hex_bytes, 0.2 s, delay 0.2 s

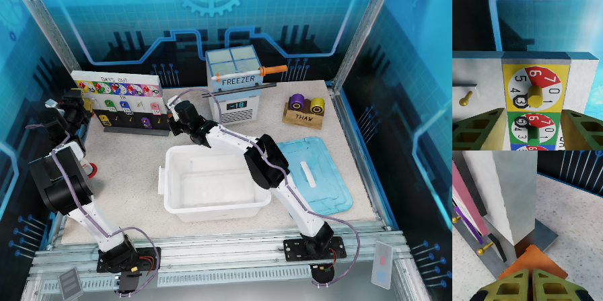R -206 834 673, -58 47 66, 76 1 65, 0. L -498 703 666, 8 1 100, 0 -100 1, 41. Camera 945, 0 85 53, 100 0 0

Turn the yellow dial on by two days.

800800800800800800FFF8118058698008008008B8
